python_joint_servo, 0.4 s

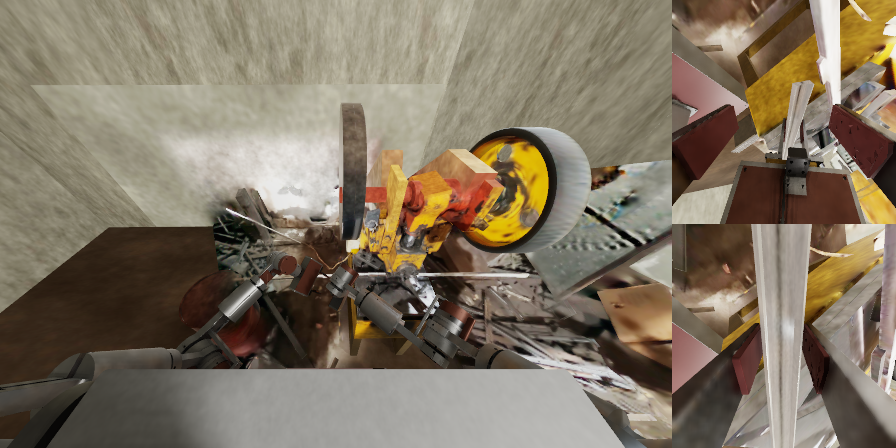R joints 136 -107 -141 -40 -2 76 -9, 512 -53 11, 43 -20 -88, 75 -46 47, 30. L joints -107 -98 125 -76 -27 69 -89, 524 67 65, 13 -55 -83, 81 -43 41, 76. Torso joints 168. Base. Camera 58 0 886, 74 0 -68, 0 -100 0
right.servo_j([2.380, -1.874, -2.462, -0.705, -0.029, 1.318, -0.153])
right.gripper.move(0.030)
left.servo_j([-1.869, -1.711, 2.174, -1.325, -0.464, 1.208, -1.550])
left.gripper.move(0.076)
torso.move(0.168)
base.move(0.000, 0.000, 0.000)

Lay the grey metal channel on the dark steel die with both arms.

right.servo_j([2.359, -1.861, -2.473, -0.756, -0.022, 1.330, -0.187])
right.gripper.move(0.015)
left.servo_j([-1.895, -1.703, 2.223, -1.252, -0.491, 1.144, -1.561])
left.gripper.move(0.056)
